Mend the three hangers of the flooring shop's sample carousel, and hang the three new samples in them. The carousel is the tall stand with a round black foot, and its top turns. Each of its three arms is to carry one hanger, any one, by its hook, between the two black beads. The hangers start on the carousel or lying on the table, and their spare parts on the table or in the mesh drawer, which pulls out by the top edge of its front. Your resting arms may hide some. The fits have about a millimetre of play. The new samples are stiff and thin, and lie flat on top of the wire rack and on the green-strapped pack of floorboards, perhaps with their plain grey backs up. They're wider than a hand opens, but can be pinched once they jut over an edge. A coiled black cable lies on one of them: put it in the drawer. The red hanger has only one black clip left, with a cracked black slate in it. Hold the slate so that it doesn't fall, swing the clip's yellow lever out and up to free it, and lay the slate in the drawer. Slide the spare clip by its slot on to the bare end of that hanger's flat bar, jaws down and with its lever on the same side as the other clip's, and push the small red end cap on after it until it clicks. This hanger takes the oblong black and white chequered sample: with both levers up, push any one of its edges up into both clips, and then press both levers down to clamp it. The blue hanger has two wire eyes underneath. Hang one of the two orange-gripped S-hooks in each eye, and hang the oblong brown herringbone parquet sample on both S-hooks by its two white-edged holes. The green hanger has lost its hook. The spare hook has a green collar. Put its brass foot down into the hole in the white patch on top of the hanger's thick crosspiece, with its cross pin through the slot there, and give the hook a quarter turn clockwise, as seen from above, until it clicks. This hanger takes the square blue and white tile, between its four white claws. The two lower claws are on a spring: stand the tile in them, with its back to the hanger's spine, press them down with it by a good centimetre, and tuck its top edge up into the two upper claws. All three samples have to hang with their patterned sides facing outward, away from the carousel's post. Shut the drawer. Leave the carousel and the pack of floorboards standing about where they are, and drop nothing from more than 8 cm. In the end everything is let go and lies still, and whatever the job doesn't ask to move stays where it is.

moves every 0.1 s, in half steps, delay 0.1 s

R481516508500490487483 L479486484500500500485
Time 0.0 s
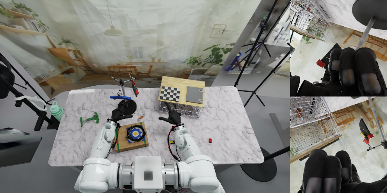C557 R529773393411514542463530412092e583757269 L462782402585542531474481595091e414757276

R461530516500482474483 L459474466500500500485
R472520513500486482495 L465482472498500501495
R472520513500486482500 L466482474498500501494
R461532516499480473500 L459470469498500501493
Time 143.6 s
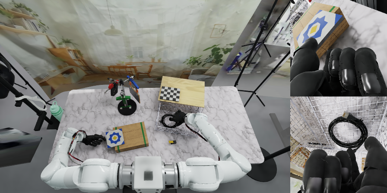C557 R551795384472594480557500418033e612733291 L417806352600501499499600499031e383729281

L525498493
L526496497
L514498499500498500500
L512498498
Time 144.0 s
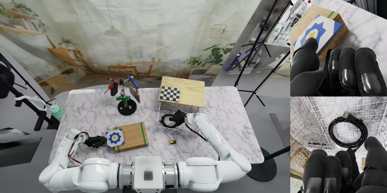C557 R551795384472594480557500418033e612733291 L422805351600500499500600499031e383728278

L512498498
L513498500
L513498503
L514498501
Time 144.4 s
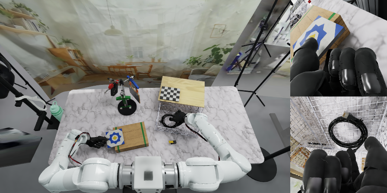C557 R551795384472594480557500418033e612733291 L424806351600501499499600499031e383728277

L514498501
L507498499500500500470
L503498500502500499470
hold
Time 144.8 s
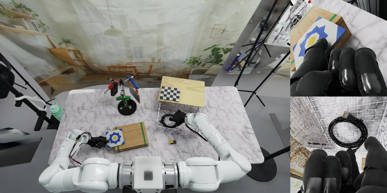C557 R551795384472594480557500418033e612733291 L426805351600501499499600499006e383728277

hold
L500498503
L500498503
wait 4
R465470498509492508500 L488472502503500500497
R431440497515482516500 L476444502507500502497
R425438496517480517500 L483450511515502506497
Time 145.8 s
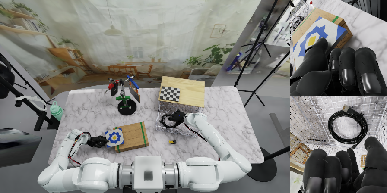C557 R545790383468593483562507422033e612733291 L424800352600500500500600502006e381726276

R435450499514484514500 L501470517521504506497
R439456498513486513500 L514478517524502504497
R460472499509490508500 L507484512515502503497
R459474497510490510500 L508488509514502504497
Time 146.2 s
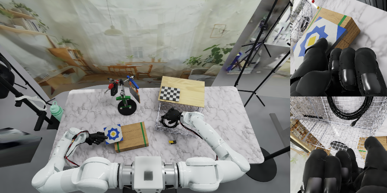C557 R534781383462592488568519429033e610734292 L425795355600504499497599516006e379722273

R446468497513486513500 L511486517521502504497
R433460497513484516500 L515482521524504504497
R460476499508490509500 L509490511513502503497
R459478497509490511500 L510490512515502503497
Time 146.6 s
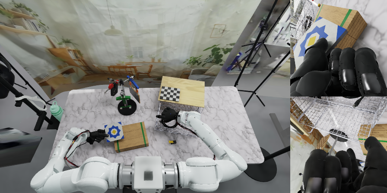C557 R524775383455589492572531437033e608737294 L427792359600507499494596529006e379721272

R443474497513486513500 L512488518524502504497
R435470496513484516500 L515484521525502503497
R436472498513484516500 L516484520524502504497
R433476497515484516500 L516484520527502504497
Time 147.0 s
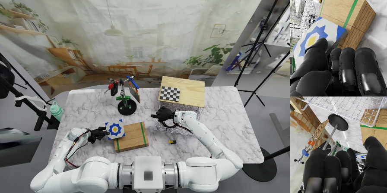C557 R513769382447585495574543449033e604739297 L429790363600510499492589545006e379722270

R438480496514484514500 L515484519524504504497
R436482498513484516500 L515486519524502504497
R432482499514482517500 L515482524528502506497
R438486496511484514500 L515486519524502504497
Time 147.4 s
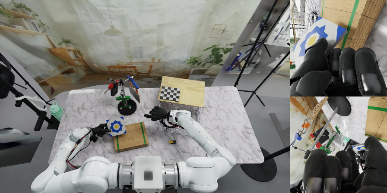C557 R500765382438579497574557464034e598743302 L431786368599514500489578562006e380723269

R438490499513486513500 L515486519524502504497
R430492500515484516500 L515484521527502504497
R435494496511484514500 L514484520524502504497
R436498498511484514500 L515484521524502504497
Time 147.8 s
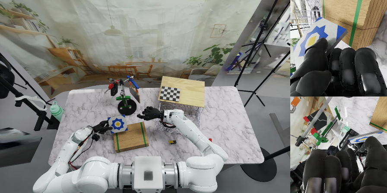C557 R487763381431573497571566477034e590746308 L434784372599517502488566574006e382726268

R432498499515484516500 L516482523527504504497
R435502496513486513500 L516484520524504504497
R465502498505492506500 L517484525528502503497
R488502502 L520480530535502505497
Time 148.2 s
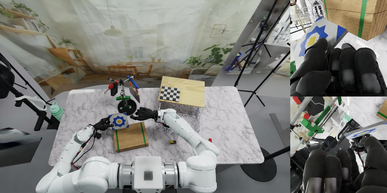C557 R476763380426567496567574490034e583747313 L436780377598520503487549586006e384730268

L521480532536502507497
L521478535536504507497
R497500497 L521478535537504504497
R497500497 L522476536537502504497
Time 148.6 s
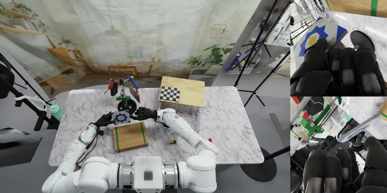C557 R476763381426567496567574489034e582747314 L440776384597523507488523597006e388736270

L521478532535502505497
L518480529529502504497
L515484524523502502497
L510490515511502501497
